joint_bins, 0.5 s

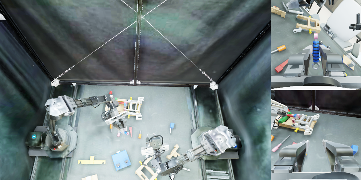R joints 27 14 19 -60 89 127, 15 -92 166, 89 16 -42, 18 -98 2, 28. L joints 35 19 22 -67 80 -82, 38 64 150, -82 -41 -39, -56 67 48, 13. Camera -215 28 1236, 44 -2 -90, 1 -100 3

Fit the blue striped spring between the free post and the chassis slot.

130 92 141 187 105 92 119 129 121 119 186 103 75 1
